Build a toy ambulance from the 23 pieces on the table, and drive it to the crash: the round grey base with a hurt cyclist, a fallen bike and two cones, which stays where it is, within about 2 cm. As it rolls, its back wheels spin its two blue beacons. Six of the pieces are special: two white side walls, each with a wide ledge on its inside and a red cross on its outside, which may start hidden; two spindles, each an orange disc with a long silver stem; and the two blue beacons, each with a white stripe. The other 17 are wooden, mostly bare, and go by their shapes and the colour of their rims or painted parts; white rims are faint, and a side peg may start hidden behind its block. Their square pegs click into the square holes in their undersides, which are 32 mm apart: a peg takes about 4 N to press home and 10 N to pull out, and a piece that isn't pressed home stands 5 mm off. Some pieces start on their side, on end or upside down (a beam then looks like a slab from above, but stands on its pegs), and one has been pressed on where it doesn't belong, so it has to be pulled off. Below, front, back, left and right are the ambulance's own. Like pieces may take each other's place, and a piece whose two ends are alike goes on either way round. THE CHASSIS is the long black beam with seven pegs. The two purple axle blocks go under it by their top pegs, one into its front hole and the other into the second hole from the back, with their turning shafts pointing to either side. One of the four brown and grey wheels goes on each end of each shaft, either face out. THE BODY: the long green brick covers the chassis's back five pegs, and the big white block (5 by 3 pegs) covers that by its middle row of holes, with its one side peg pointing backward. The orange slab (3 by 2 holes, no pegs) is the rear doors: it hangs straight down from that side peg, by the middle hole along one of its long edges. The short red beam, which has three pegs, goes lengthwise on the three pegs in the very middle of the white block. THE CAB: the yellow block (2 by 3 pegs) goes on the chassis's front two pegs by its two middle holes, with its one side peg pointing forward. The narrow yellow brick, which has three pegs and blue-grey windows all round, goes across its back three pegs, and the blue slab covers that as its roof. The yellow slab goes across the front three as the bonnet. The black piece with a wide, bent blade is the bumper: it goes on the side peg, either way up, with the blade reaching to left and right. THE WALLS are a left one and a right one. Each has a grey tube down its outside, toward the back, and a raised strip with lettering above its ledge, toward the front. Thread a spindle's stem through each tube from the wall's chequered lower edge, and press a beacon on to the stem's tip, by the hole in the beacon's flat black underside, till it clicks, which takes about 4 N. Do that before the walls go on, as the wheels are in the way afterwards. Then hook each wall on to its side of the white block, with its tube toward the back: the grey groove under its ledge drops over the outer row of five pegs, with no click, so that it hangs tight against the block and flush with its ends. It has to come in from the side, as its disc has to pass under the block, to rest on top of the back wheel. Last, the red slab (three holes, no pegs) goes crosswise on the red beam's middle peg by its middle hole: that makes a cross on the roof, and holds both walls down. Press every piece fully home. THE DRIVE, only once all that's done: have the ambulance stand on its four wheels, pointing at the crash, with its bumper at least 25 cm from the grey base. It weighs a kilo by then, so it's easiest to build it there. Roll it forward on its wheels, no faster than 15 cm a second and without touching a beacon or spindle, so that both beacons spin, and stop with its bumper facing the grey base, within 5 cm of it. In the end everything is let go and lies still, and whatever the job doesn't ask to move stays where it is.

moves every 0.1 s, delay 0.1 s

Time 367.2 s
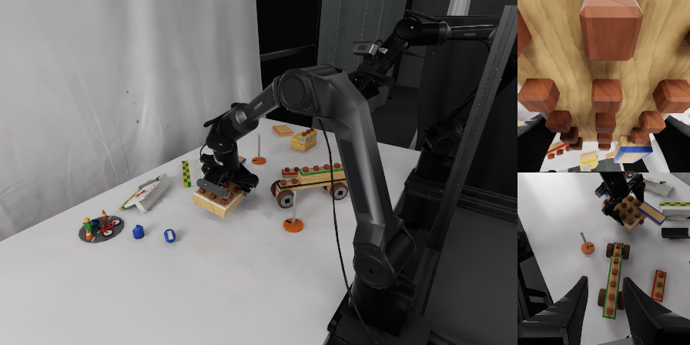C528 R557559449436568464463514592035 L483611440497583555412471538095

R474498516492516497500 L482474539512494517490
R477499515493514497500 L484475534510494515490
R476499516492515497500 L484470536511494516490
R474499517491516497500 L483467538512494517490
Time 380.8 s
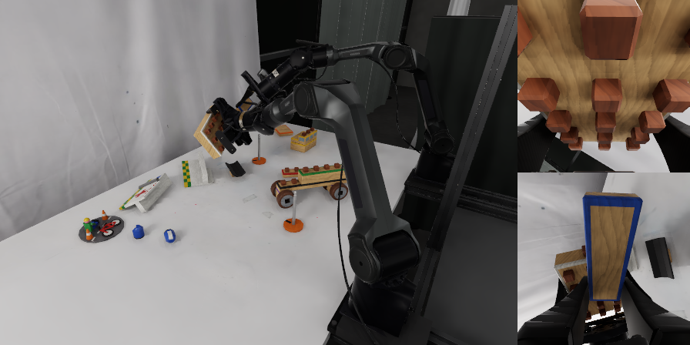C528 R489577490426568500567573486031 L472583482437529572447416487095

R524531511485511484490
R526534511485512483490
R528537511486512482490
R530540510486513481490
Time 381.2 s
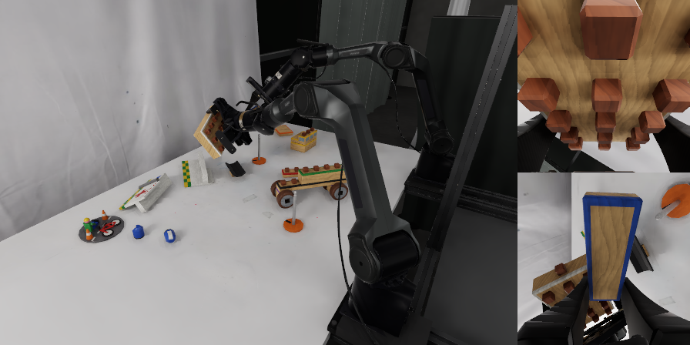C528 R496583494436577497573560466031 L472583482437529572447416487095

R531541509486513480490
R532540508486513480490
R533540508486513480490
R534540507487514480490
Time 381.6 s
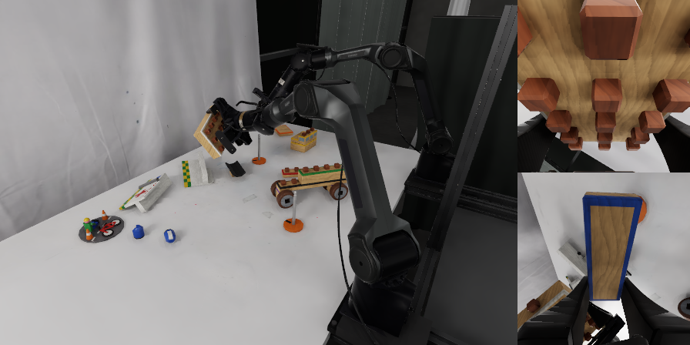C528 R505592497449586494575541449031 L472583482437529572447416487095

R534540507487514480490
R535540505487514480490
R537539505487514480490
R537539503488514480490
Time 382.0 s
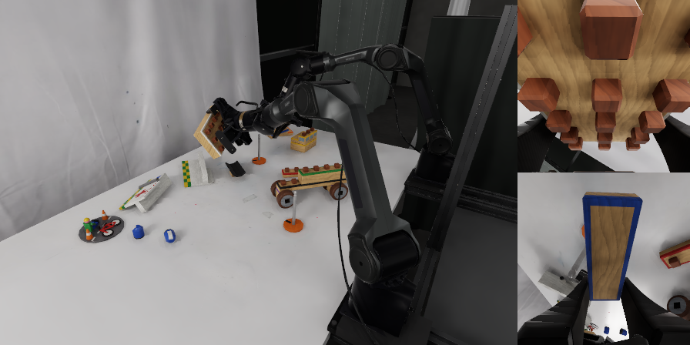C528 R514602500463592489572521434031 L472583482437529572447416487095

R534537502490513481490
R529532500491510484490
R521530499494506488490
R515528499496504491490
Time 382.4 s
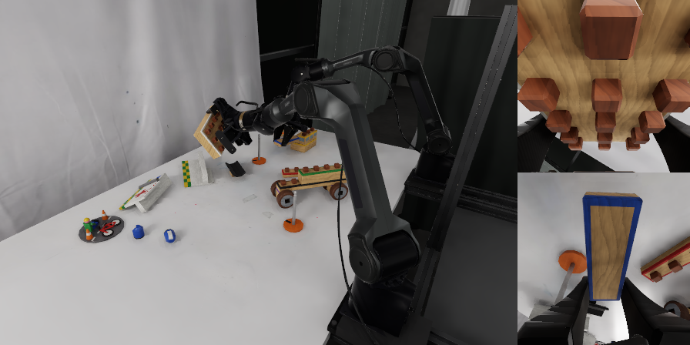C528 R521610501473595485565506424031 L472583482437529572447416487095

R511526498497502493490
R509523498498501494490
R507520499498501496490
R506518500499502496490
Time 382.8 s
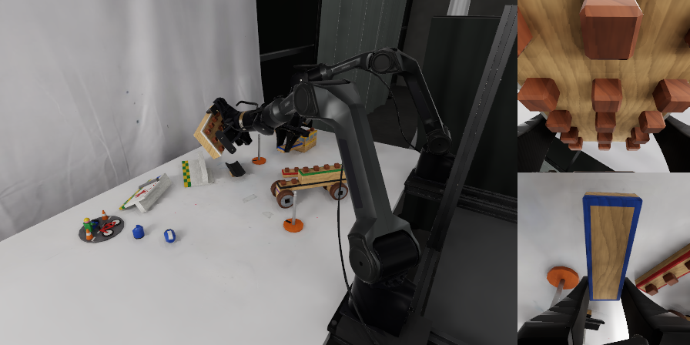C528 R523614501476596484565503424031 L472583482437529572447416487095

R506518500499502496490
R506518499498501496490
R506517498498501496490
R506515498498501496490
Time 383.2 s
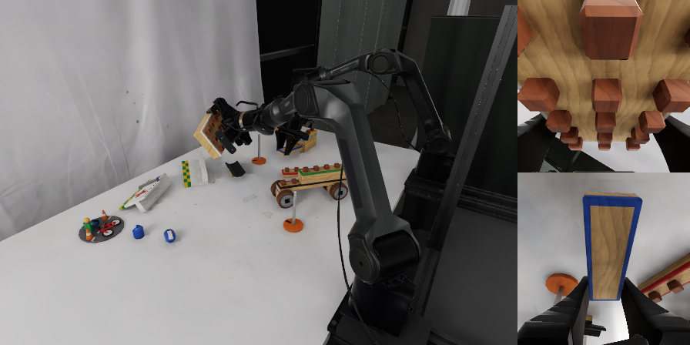C528 R523618501477596484564503423031 L472583482437529572447416487095

R506512498498501497490
R506510498498501497490
R505509498498500497490
R505508497498500497490
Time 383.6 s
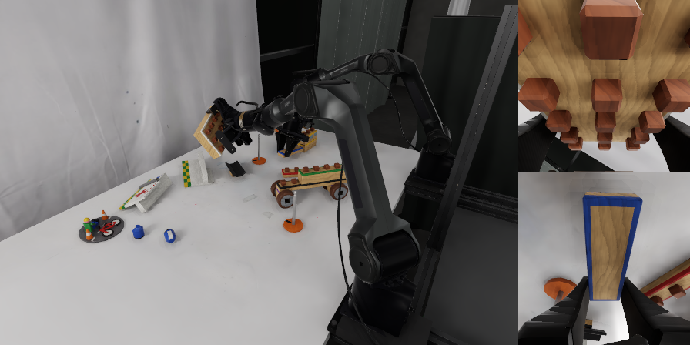C528 R523619501477596484564503423031 L472583482437529572447416487095

R505508497498500497490
R505506497499500497490
R504505498
R502503499
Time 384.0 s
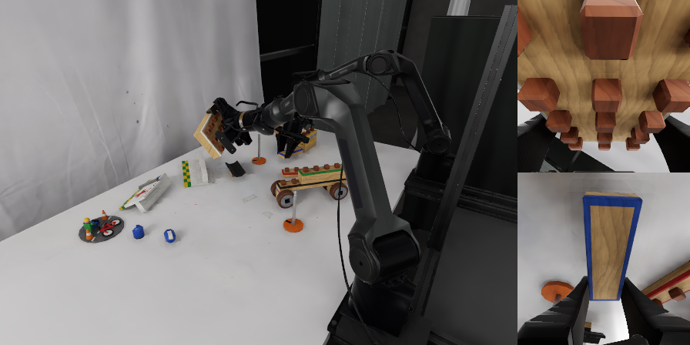C528 R524620501478596484564501423031 L472583482437529572447416487095

R502501499
hold
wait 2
R501504499
R501508499
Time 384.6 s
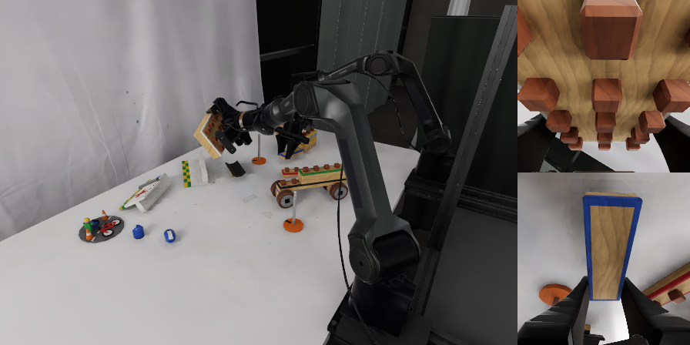C528 R524621501479596483564501423031 L472583482437529572447416487095

R500509500499500499490
R499510500
R499510501
R497509502
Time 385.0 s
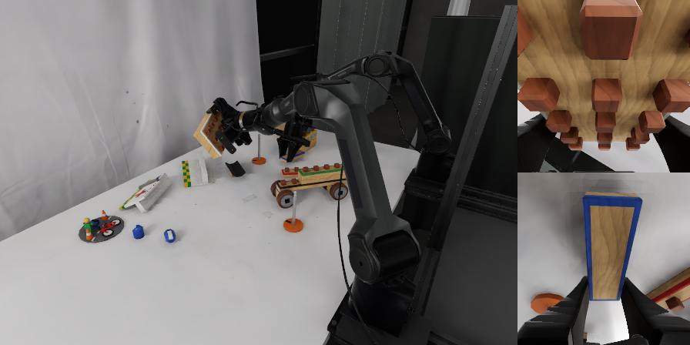C528 R526624500482597482564498423031 L472583482437529572447416487095

R498509502
R497506502
R497503502
R497501502
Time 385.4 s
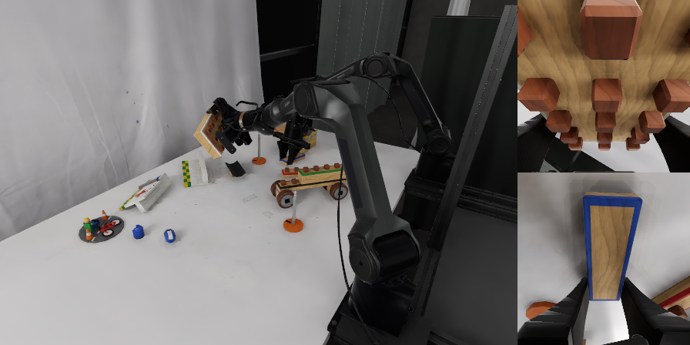C528 R526626500482597482564498423031 L472583482437529572447416487095

R497501501
R497501502
R497501502
R497500501
R498500501
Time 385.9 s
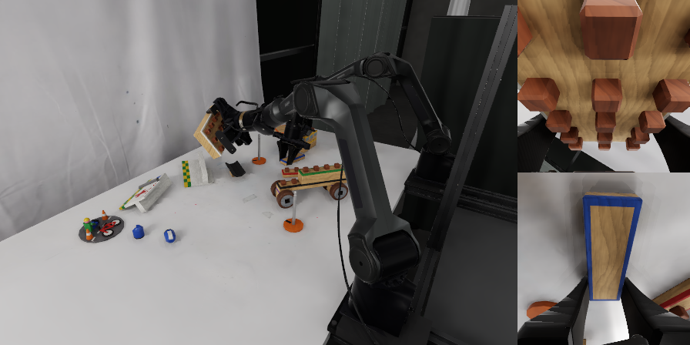C528 R525626500481596482564499423031 L472583482437529572447416487095

hold
hold
R500500500500500500520
R500500500500500500520
R500500500500500500516
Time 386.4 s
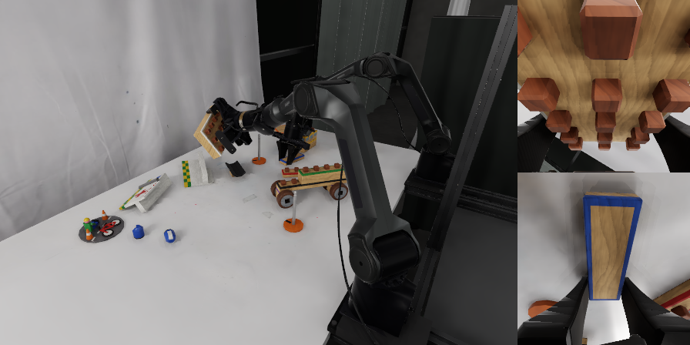C528 R525626501480596482564499423047 L472583482437529572447416487095

hold
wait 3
R503487501
R506474501
R506467501503494500500
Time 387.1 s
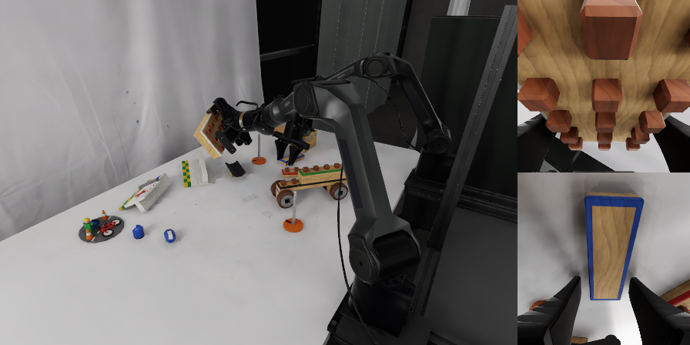C528 R525625501480596482564499423049 L472583482437529572447416487095

R507463500506488500500
R505471501509483501540
R503479502511479502540
R503485502512477502537
